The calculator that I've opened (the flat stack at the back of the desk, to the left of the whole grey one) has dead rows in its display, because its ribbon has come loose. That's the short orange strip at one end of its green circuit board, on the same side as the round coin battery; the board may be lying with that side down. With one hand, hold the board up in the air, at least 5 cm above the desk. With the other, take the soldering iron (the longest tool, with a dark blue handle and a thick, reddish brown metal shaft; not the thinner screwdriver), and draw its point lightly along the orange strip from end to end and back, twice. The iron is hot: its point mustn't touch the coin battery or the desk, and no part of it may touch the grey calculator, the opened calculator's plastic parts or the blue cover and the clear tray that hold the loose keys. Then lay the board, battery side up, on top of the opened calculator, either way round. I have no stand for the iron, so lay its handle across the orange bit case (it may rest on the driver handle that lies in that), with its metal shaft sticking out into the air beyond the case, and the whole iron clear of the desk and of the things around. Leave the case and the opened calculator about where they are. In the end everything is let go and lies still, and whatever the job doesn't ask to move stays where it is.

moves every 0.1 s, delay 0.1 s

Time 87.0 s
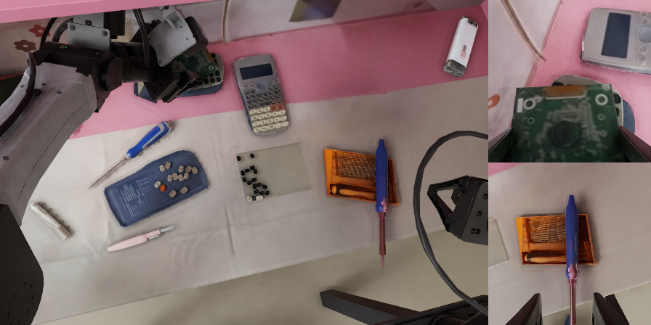C573 R573607270492588546598515488034 L489639332564563543549509413066

L499512498
L499510498
L499508498498500501490
L499509498
L499510498
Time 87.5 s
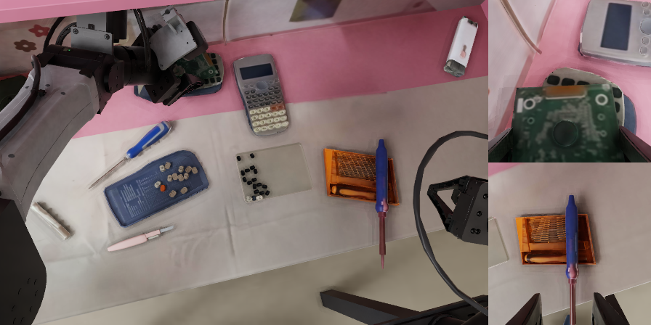C573 R573607270492588546598515488034 L488642331564564541548508413066

L499509498
L500500500
L500500500500500500490
hold
hold
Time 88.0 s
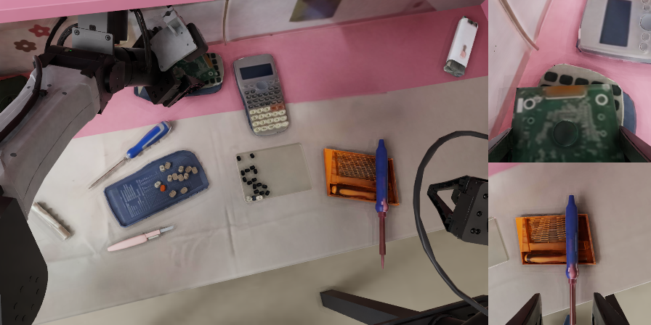C573 R573607270492588546598515488034 L488643331564565541548507413066

hold
L500501500500500500518
L500501500500500500518
L500501500500500500516
hold
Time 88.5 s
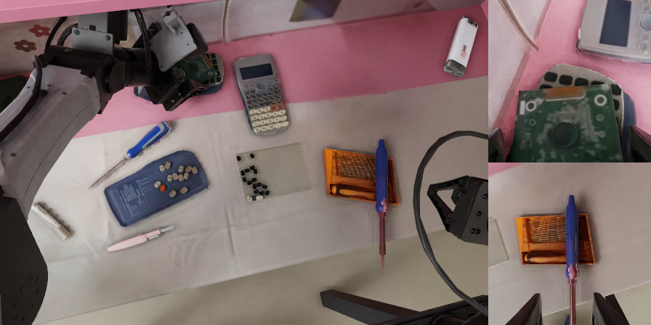C573 R573607270492588546598515488034 L489643331564565541548507413082

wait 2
L500492501502500500500
L500484502503500500500
L500478503505500499500
L500471504506500499500
L500469503506500499500
L500467502506500499500
L500466503506500499500
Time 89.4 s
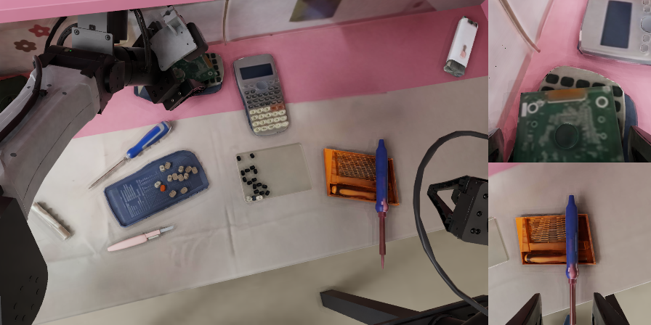C573 R573607270492588546598515488034 L489642331565564541548508413083

L500465503506500499500
L497466497506500499500
L494468491506500499500
L489469481506500500500
L487473475504500500500
L489476476503500500500
L491477479504500499500
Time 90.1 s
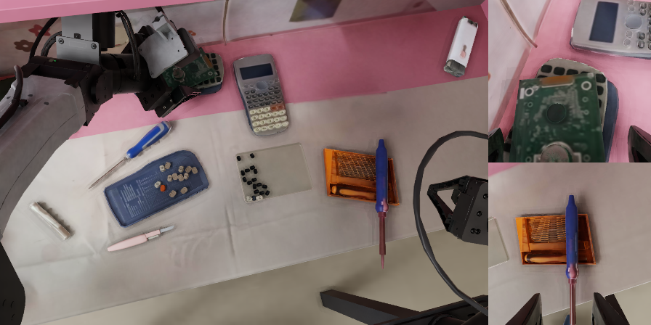C573 R573607270492588546598515488034 L485639326564563543549510413083

L493478481504500499500
L493479482
L494478485
L495478487503501500500
L496479488503501500500
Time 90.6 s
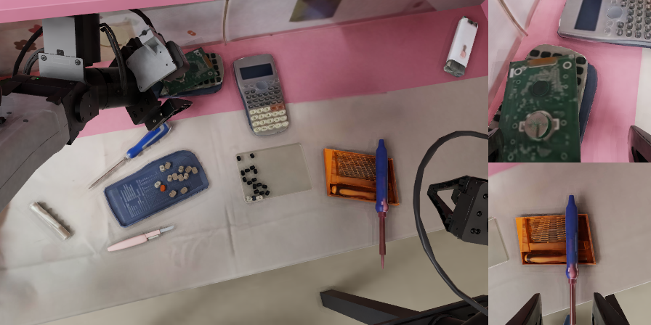C573 R573607270492588546598515488034 L482638321565563544549510413083

L496480488503500500500
L496481486
L496481488
L497481492504500500500
L499481495504500500500
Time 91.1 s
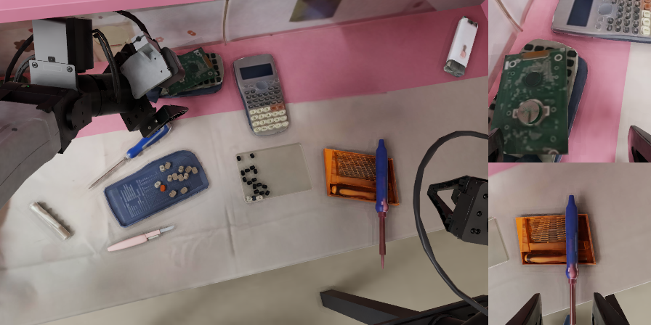C573 R573607270492588546598515488034 L481637317565563544549510413083

L499483495503500500500
L500483495
L500483495
L500483495
L500483495
L500483495
L500484497
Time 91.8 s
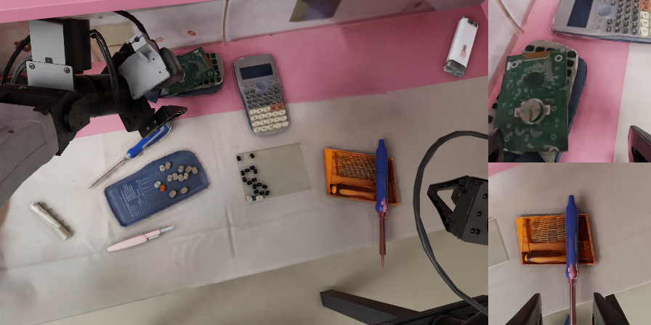C573 R573607270492588546598515488034 L481635317565562544549511413083

L500491498
L500498498
L500503498
L500503498
L500503498
L500503498
L500503498
L500503498
L500502498
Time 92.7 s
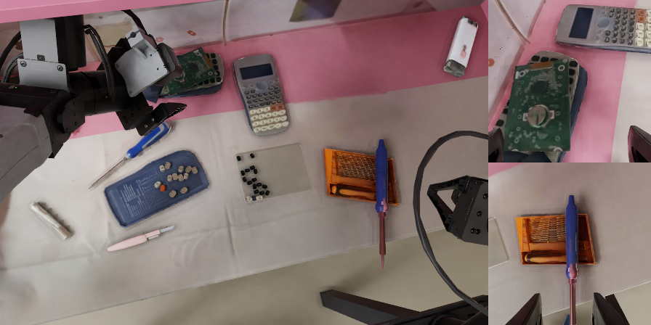C573 R573607270492588546598515488034 L481632317565561546549513414083

hold
hold
hold
hold
hold
